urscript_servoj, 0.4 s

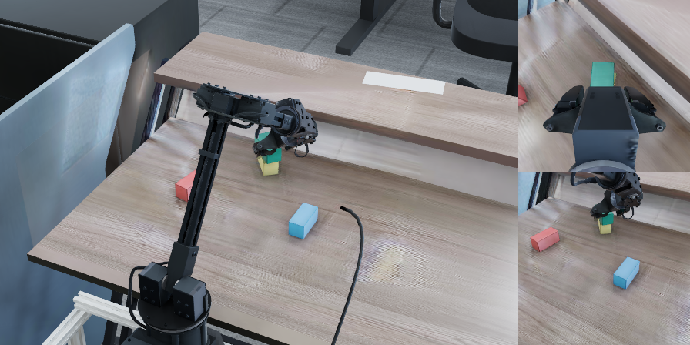R joints -2 32 2 60 44 -97, 454 75 53, 42 57 -70, 80 -60 0, 51. Camera -684 -483 901, 72 37 -58, 46 -89 0
servoj([-0.0431, 0.5591, 0.0274, 1.0458, 0.7602, -1.6917])
rq_move(0)

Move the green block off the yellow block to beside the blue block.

servoj([-0.0290, 0.5674, 0.0234, 1.0479, 0.7409, -1.6981])
